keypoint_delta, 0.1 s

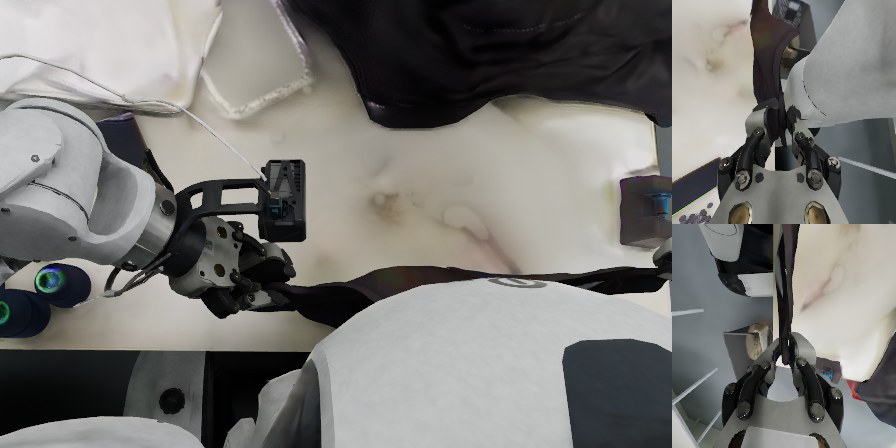R 571 575 70, -33 93 -18, -4 18 98, 10. L 94 581 37, 79 54 -28, -5 -40 -92, 10. Camera 858, 26 95 18, 96 -26 0

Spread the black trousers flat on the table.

R502521527501502507501498488 L502519520503507520500498503
